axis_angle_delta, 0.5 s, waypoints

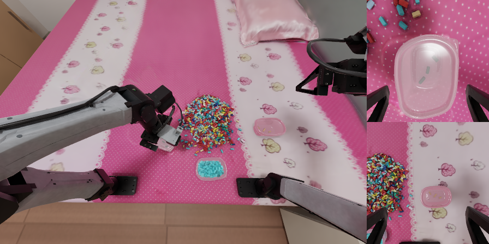R 269 -352 307, 45 0 -89, -1 -100 0, 97. L 191 111 79, -9 -10 -99, -93 36 5, 97. Camera 54 14 552, 40 1 -92, 1 -100 0

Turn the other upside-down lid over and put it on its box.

right position: 0.0 0.0 0.0; rotation: 0.43 0.60 0.67 0.2; gripper: 9.8
left position: -1.3 1.5 8.4; rotation: -0.38 -0.93 0.00 0.8; gripper: 9.8
